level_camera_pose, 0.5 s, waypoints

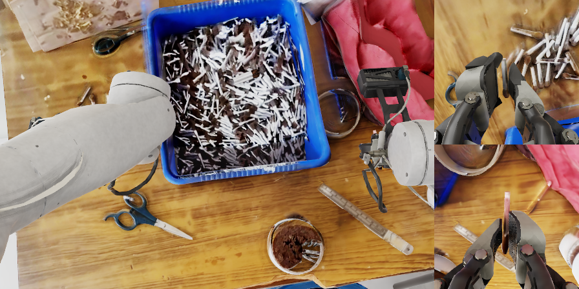R 259 889 285, -3 94 33, 100 0 8, 6. L -194 906 267, -38 92 3, 11 1 99, 6. Camera 962, 0 95 31, 100 0 0
R565722321497594533600500508006 L451726317462592503511501599006

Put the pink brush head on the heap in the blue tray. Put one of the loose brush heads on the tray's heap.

R557708326481594528583500556000 L474710335468591527564500577000
